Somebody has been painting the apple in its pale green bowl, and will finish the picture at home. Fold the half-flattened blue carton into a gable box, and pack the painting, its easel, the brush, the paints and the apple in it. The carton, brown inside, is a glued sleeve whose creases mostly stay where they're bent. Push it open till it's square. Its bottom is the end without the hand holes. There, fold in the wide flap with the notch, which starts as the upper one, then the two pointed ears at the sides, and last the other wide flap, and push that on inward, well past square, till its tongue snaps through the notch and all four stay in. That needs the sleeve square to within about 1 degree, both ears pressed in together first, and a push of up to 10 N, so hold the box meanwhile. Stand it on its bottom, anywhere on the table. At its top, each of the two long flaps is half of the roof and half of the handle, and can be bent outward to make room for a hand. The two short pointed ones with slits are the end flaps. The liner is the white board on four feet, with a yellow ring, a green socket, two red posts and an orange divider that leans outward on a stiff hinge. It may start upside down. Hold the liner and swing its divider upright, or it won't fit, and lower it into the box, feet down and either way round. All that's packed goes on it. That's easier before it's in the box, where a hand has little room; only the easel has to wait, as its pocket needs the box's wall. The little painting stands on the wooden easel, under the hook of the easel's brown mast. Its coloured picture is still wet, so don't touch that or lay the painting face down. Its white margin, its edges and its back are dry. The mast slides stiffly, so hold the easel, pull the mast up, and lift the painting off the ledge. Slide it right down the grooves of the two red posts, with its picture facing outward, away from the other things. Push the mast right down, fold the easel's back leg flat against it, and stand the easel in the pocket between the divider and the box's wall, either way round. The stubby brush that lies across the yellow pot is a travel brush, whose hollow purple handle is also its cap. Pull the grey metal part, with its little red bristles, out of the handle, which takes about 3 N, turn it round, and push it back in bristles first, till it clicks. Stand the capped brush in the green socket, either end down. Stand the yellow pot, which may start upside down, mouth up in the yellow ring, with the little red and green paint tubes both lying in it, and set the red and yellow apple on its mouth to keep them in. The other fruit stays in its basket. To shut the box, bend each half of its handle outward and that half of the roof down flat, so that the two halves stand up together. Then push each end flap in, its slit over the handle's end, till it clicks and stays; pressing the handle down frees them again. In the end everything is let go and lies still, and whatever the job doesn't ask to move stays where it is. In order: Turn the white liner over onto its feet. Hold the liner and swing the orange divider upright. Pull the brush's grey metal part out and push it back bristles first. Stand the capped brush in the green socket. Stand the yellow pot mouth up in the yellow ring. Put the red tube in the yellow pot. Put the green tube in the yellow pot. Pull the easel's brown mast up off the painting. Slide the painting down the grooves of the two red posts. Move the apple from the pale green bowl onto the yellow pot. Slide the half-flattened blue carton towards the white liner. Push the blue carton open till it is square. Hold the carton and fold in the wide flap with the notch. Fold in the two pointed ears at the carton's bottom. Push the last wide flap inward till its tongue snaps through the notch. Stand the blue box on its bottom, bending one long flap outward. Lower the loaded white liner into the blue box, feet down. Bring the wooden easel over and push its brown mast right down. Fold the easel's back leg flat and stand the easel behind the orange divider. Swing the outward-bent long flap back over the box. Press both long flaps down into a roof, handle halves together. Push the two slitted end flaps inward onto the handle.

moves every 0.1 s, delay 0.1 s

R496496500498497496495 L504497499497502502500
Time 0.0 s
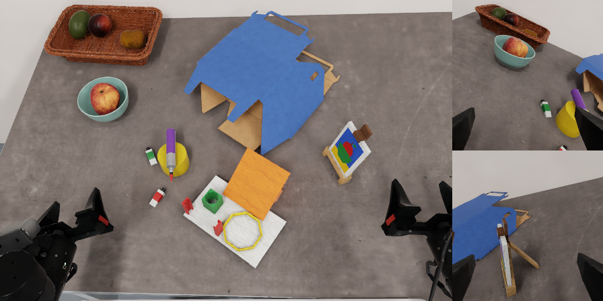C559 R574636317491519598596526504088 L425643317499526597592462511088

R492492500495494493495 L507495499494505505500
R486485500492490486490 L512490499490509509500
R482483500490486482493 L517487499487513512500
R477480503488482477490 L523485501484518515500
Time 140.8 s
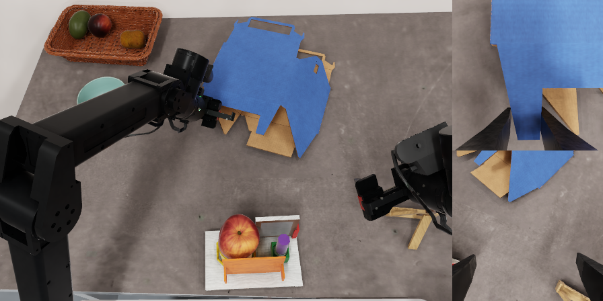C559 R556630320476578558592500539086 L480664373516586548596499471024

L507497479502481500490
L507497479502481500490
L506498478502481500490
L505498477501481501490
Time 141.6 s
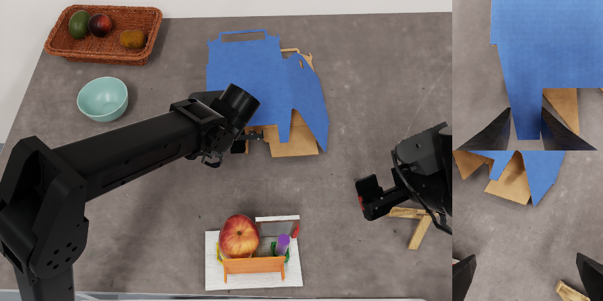C559 R556630320476578558592500539086 L489663355496586550600499510024

L504497477502481502490
L504498477502481502490
L499498486502487502490
L497498488502489502490
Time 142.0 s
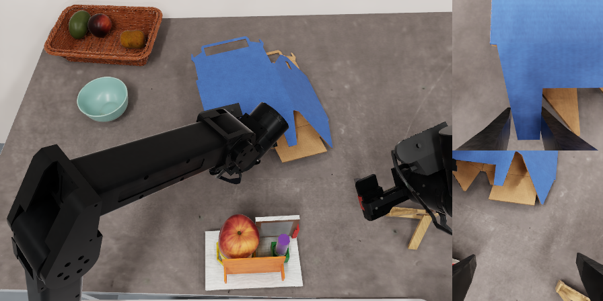C559 R556630320476578558592500539086 L494663345487587548596499528024

L499498488502489502490
L500498486502488503490
L499498491502492503490
L496498494502493503490
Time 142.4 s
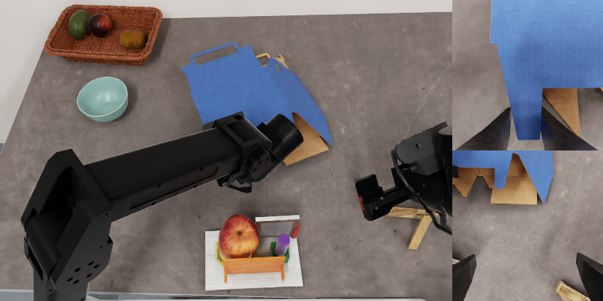C559 R556630320476578558592500539086 L495663341482587546593499538024

L496498495503493503490
L497498493503493503490
L497498493503494503490
L497497494502494503490
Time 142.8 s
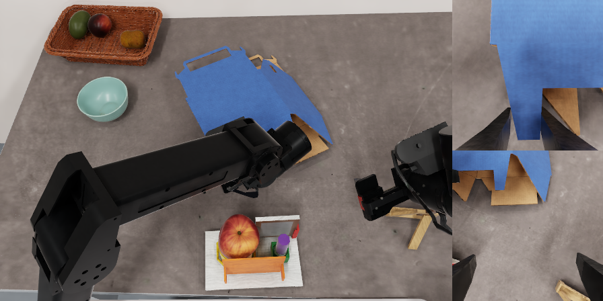C559 R556630320476578558592500539086 L496663338479587545590499544024

L497497495502495503490
L496497496502495503490
L495497498503497503490
L494498500503498503490
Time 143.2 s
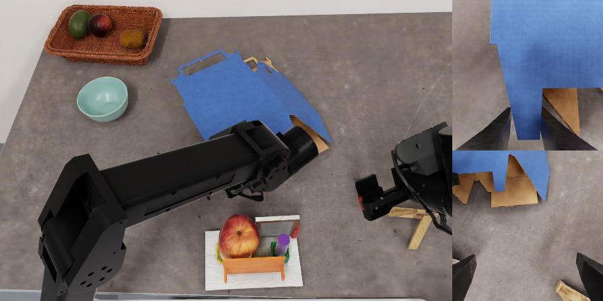C559 R556630320476578558592500539086 L497663336477587544588499548024

L494498502503499504490
L494498502503499503490
L494497502502499503519
L495497502502499503519
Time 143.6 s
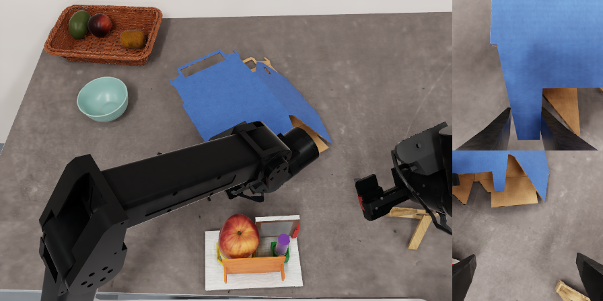C559 R556630320476578558592500539086 L497663337476586545587499549028

L496498501502500503513
L497499500
hold
hold
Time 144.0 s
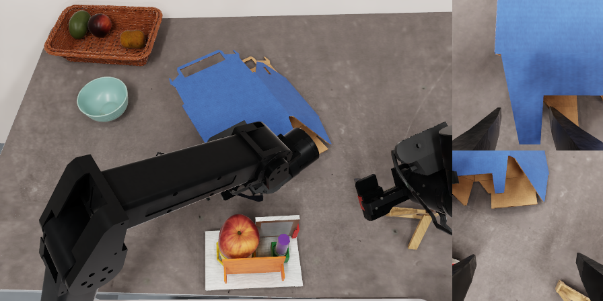C559 R556630320476578558592500539086 L496662337474585546587499549041

hold
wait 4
R499505508497503503482 L503493496
R497509516495505506482 L505487492
R495516530490510512472 L506479490499499497500
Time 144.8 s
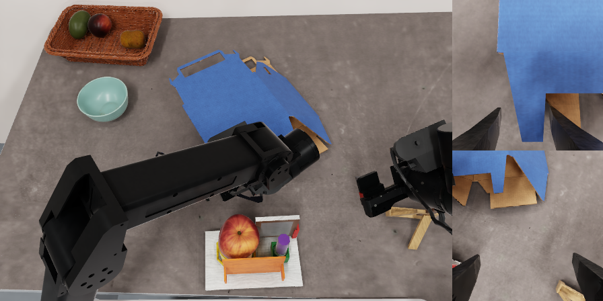C559 R556632323476579556593503536070 L496661335474585546588501548041

R493519539487513516481 L505476489498498495500
R491524549484517520472 L498485496494496488500
R490526554482520522480 L493496503491495481500
R490529559480523523471 L487502511489494474500
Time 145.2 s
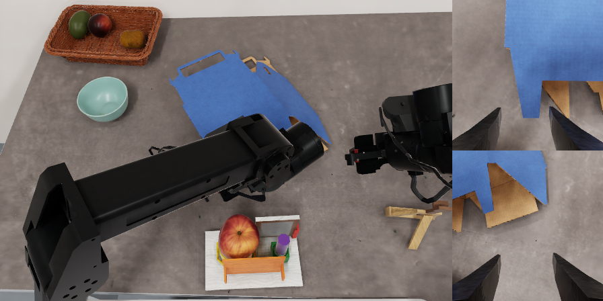C559 R554642340468584544595529513035 L495654333483590541585493552041

R490530560478524524480 L488503515490495469500
R490531560476525523475 L488502517494498462489
R490532559474526523484 L488501520498501458489
R490534557473526522500 L488498523505505457485
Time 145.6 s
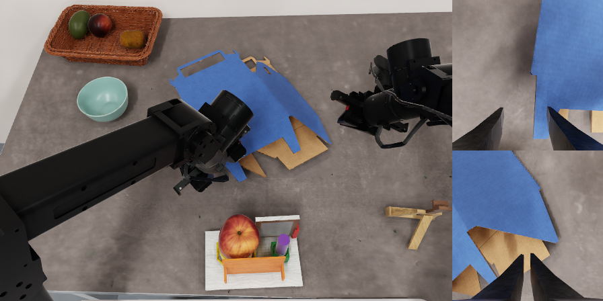C559 R551654365456584532581553474000 L486657338519593531572465560031

R490535555471526521500 L489495526510507457491
R491532547473524519500 L489492526517511459487
R493529540474522517500 L487489527523513461491
R495523528479517512500 L488486525527513468492
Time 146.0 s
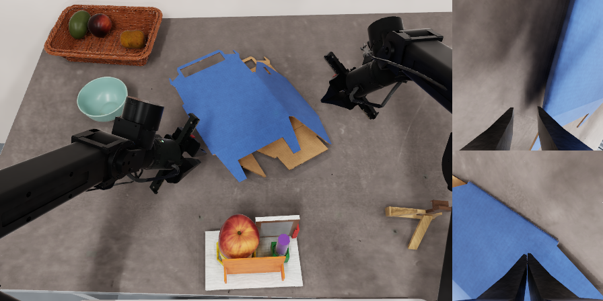C559 R547665386444580522554555436000 L477659346562568539548428550015

R496520519482513509500 L489485522528513474500
R497513506488507505500 L493485516525512481500
R499509498493503503500 L495487511521510486500
R500506495496501501500 L500488506514507492500
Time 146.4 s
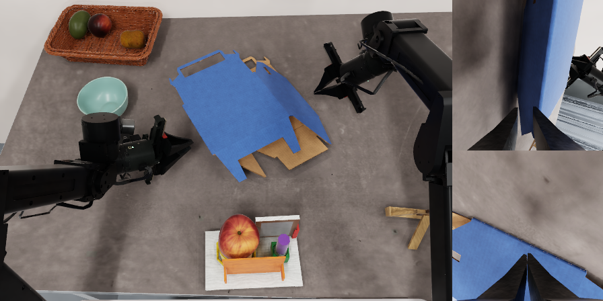C559 R546669391440578518542550424000 L472658353580539546531408525012

R501506497 L502490502508505496500
R500506497 L503492500505503498500
R500506497 L502493500503503499500
R500506497 L502494500503503499500
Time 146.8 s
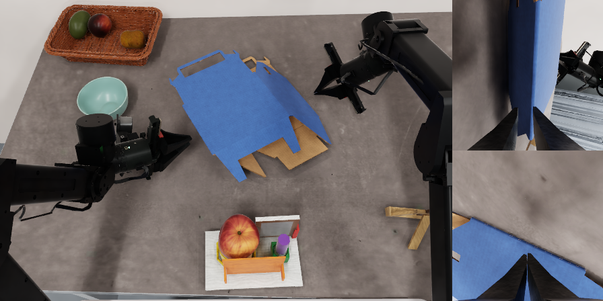C559 R546669391440578518542550424000 L472657354582535546529407520012

R500504498 L502494500503502499500
R500503498 L501495500503502499500
L500496500
L501498499
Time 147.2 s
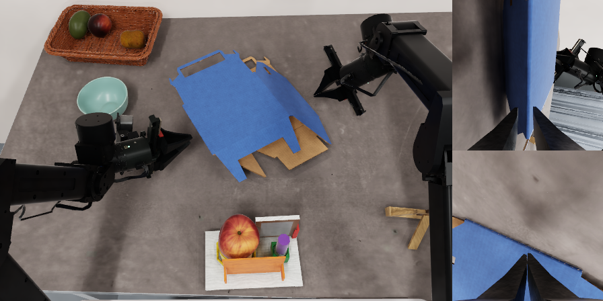C559 R546671390440578516542548423000 L473656353583534545529406517012

hold
hold
hold
hold
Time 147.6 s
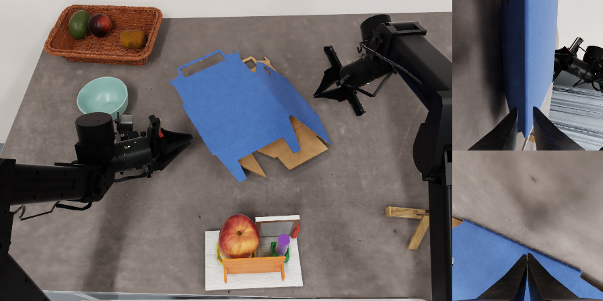C559 R546671390440578516542548423000 L473655353583533545529406517012

R497507500 L509503506
R494515499 L519507511500499499500
R491514498 L520508512
R490509497 L516506510
R493502498 L507503507
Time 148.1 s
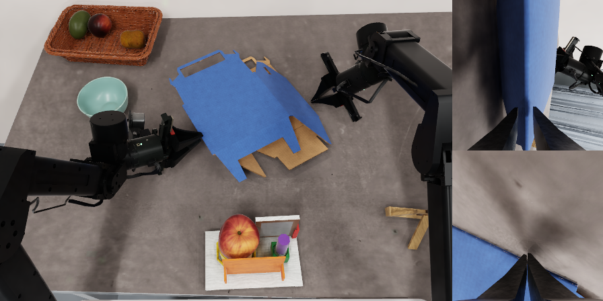C559 R544675389439578516541548423000 L479657357583532545528405516012

R497500499 L503502503
L500501502
L500501502
L505496504497499503500
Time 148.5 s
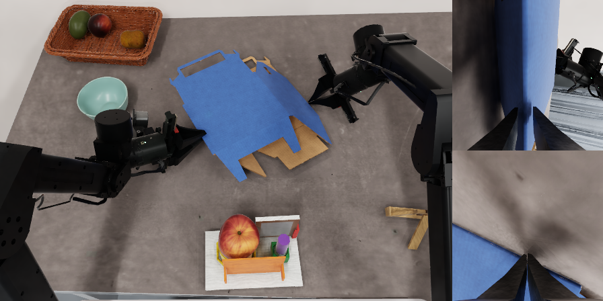C559 R543675389439578517541549423000 L480658357583532545528405516012

L510490506495500507500
L514487506495500509504
R498500498 L515490505494500510500
R497500498 L517494505494501510507
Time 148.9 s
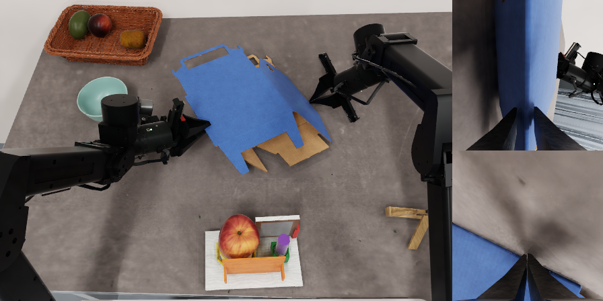C559 R544675390440578518541549423000 L484653361579542544536409521015

R497500498 L518495505494501510505
R497500498 L518495506494501510507
R497500498 L518497505493500510500
R497500498 L511501502495500506500
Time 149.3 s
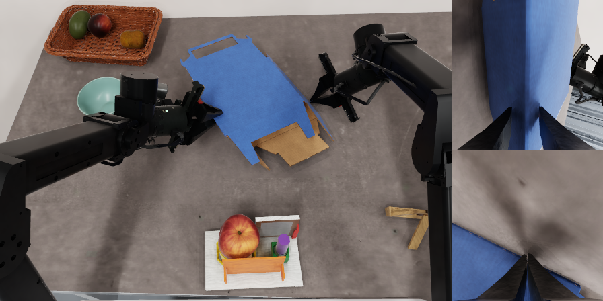C559 R544675390441579518542549423000 L490649364574554541547416527024

R497500498 L510502501496501506500
R497500498 L510502502496501506500
R497500499 L512500502496501506500
R498500499 L508501500497501504500
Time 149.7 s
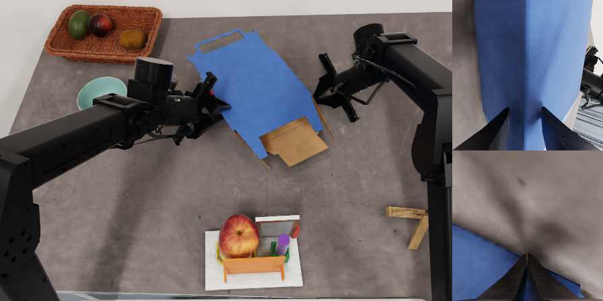C559 R544675390441579518542549423000 L493648366570560539552420530027

R498500499 L507502500497501504500
R498500499 L508503500497501504500
R498500499 L509503501497500504500
R498500499 L509503501497500504500
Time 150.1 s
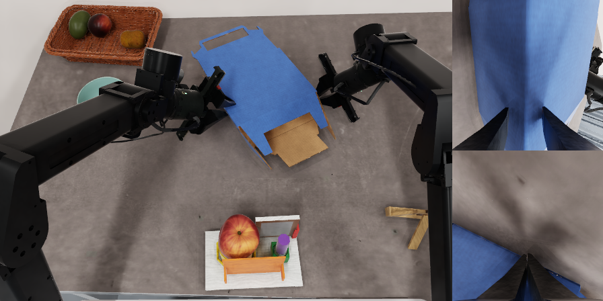C559 R544675390441579517542549423000 L495648367567564537556423532028

R498500499 L509502500497500504508
L506503499497501503500
R498499499 L504504498
L503504498
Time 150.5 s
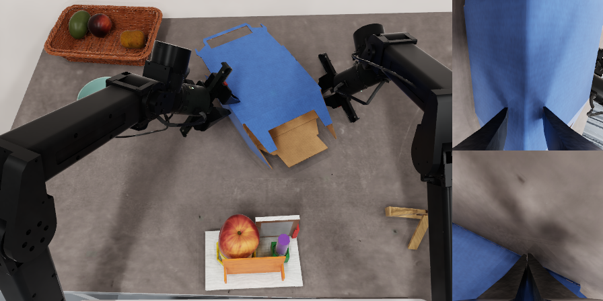C559 R544675389440578517541549423000 L497647368565567536558426533029

L503503497
L503503497
L503503498
L503502498
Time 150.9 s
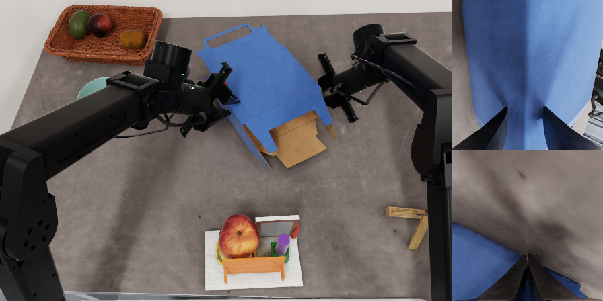C559 R543675389439578517541549423000 L497648368565567535558426534029

L502501498
R502500501
R502500501
R502500501
